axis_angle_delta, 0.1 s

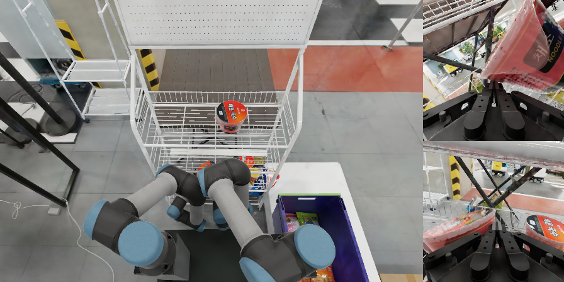R 475 17 543, 97 3 -25, 7 -99 13, 1. L 507 146 466, 89 -46 -7, -43 -76 -49, 1. Camera -112 37 1817, 54 2 -84, 1 -100 -1

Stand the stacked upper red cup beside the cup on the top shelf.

right position: -0.6 2.8 0.0; rotation: -0.34 0.93 0.16 3.2; gripper: 0.0
left position: -1.6 1.9 -0.6; rotation: -0.35 0.90 -0.27 3.2; gripper: 0.1
